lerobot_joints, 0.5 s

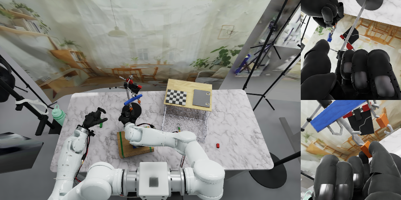R joints -40 -93 2 -73 -144 -38 36, 517 156 215, 85 -45 -27, -39 -89 25, 12, tips 8 -131 190, 20 -143 182, 11 -119 114, 15 -111 103, 21 -115 96. L joints 122 -42 -114 -111 9 -20 -6, 424 307 309, 29 -86 -42, 96 25 16, 31, tips -32 136 201, -22 165 201, -11 118 119, -7 115 105, 2 117 92. Camera -119 -7 1290, 56 2 -83, -1 -100 -3
{"right_j1.pos": -39.5, "right_j2.pos": -93.2, "right_j3.pos": 2.0, "right_j4.pos": -73.4, "right_j5.pos": -143.9, "right_j6.pos": -38.3, "right_j7.pos": 36.1, "right_grip.pos": 13, "right_thumb_x.pos": 7.7, "right_thumb_y.pos": -131.0, "right_thumb_z.pos": 189.6, "right_index_x.pos": 19.9, "right_index_y.pos": -142.8, "right_index_z.pos": 181.8, "right_middle_x.pos": 10.5, "right_middle_y.pos": -119.2, "right_middle_z.pos": 113.6, "right_ring_x.pos": 14.7, "right_ring_y.pos": -111.1, "right_ring_z.pos": 102.9, "right_little_x.pos": 20.8, "right_little_y.pos": -114.8, "right_little_z.pos": 96.2, "left_j1.pos": 121.9, "left_j2.pos": -42.1, "left_j3.pos": -113.7, "left_j4.pos": -110.6, "left_j5.pos": 9.4, "left_j6.pos": -20.3, "left_j7.pos": -5.5, "left_grip.pos": 34, "left_thumb_x.pos": -31.7, "left_thumb_y.pos": 136.0, "left_thumb_z.pos": 201.2, "left_index_x.pos": -21.8, "left_index_y.pos": 165.0, "left_index_z.pos": 200.6, "left_middle_x.pos": -11.2, "left_middle_y.pos": 118.2, "left_middle_z.pos": 119.0, "left_ring_x.pos": -7.2, "left_ring_y.pos": 114.5, "left_ring_z.pos": 105.2, "left_little_x.pos": 1.9, "left_little_y.pos": 117.2, "left_little_z.pos": 92.0}

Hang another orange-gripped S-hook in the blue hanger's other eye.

{"right_j1.pos": -38.6, "right_j2.pos": -98.2, "right_j3.pos": -0.3, "right_j4.pos": -67.0, "right_j5.pos": -145.9, "right_j6.pos": -37.3, "right_j7.pos": 36.1, "right_grip.pos": 0, "right_thumb_x.pos": 6.9, "right_thumb_y.pos": -130.4, "right_thumb_z.pos": 190.0, "right_index_x.pos": 19.9, "right_index_y.pos": -142.8, "right_index_z.pos": 181.9, "right_middle_x.pos": 10.5, "right_middle_y.pos": -119.2, "right_middle_z.pos": 113.6, "right_ring_x.pos": 14.6, "right_ring_y.pos": -111.1, "right_ring_z.pos": 102.8, "right_little_x.pos": 20.8, "right_little_y.pos": -114.9, "right_little_z.pos": 96.2, "left_j1.pos": 121.9, "left_j2.pos": -42.1, "left_j3.pos": -113.7, "left_j4.pos": -110.6, "left_j5.pos": 9.4, "left_j6.pos": -20.3, "left_j7.pos": -5.5, "left_grip.pos": 33, "left_thumb_x.pos": -31.8, "left_thumb_y.pos": 135.9, "left_thumb_z.pos": 201.2, "left_index_x.pos": -21.8, "left_index_y.pos": 165.1, "left_index_z.pos": 200.7, "left_middle_x.pos": -11.2, "left_middle_y.pos": 118.2, "left_middle_z.pos": 119.1, "left_ring_x.pos": -7.2, "left_ring_y.pos": 114.5, "left_ring_z.pos": 105.3, "left_little_x.pos": 1.9, "left_little_y.pos": 117.2, "left_little_z.pos": 92.0}
